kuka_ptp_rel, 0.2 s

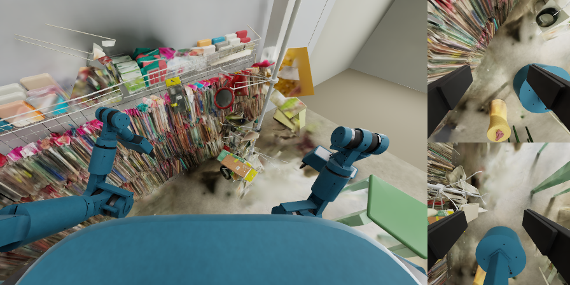R joints 132 -106 92 116 -28 -141 -153, 381 -433 760, 25 -3 -97, -66 -73 -15, 72. L joints -118 -91 108 -105 -14 123 -5, 514 355 722, 13 -11 -99, -35 -93 6, 72. Torso joints 115. Base. Camera 63 2 1346, 65 0 -76, -1 -100 0

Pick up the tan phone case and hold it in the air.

L: PTP_REL {A1 3.02, A2 -1.48, A3 1.43, A4 2.28, A5 0.44, A6 -8.17, A7 8.54}
